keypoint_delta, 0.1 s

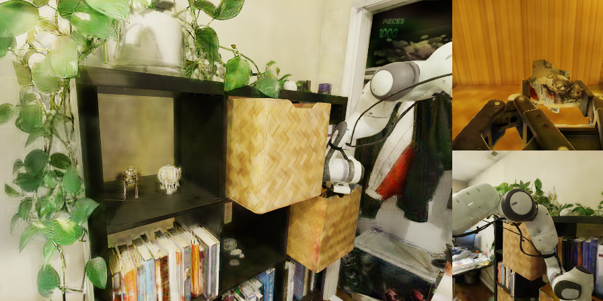R 499 503 958, -5 100 -2, 83 5 55, 51. Camera 646, 1 18 98, 100 -3 0

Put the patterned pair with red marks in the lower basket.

R488518521530501516465498467
